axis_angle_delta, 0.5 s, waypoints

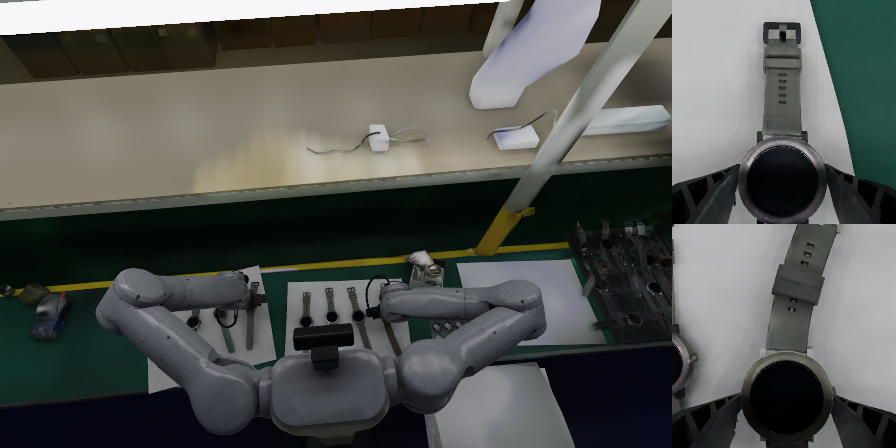R 280 -195 50, 20 0 -98, 5 -100 1, 45. L 352 254 56, 20 -1 -98, -6 -100 0, 45. Camera -142 -18 1339, 52 -3 -85, -9 -100 -2

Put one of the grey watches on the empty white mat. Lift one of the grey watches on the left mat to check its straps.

right position: 0.2 0.1 0.7; rotation: 0.66 -0.75 0.01 0.5; gripper: 3.2
left position: 0.0 0.1 0.5; rotation: -0.36 -0.55 0.75 0.2; gripper: 3.2
